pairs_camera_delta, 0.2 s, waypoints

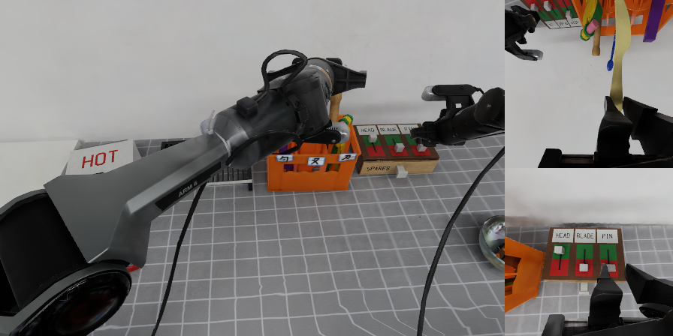R 407 -68 696, 2 11 99, 100 -2 -2, 34. L 112 -164 510, 28 -46 84, -96 -10 26, 21. Camera 589, -3 -66 -75

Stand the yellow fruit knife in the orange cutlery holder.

R: position x=+0 y=+0 z=+0 grip=-1 | L: position x=+5 y=-1 z=+8 rotation rx=+1.1 ry=-2.0 rz=+2.5 grip=-21
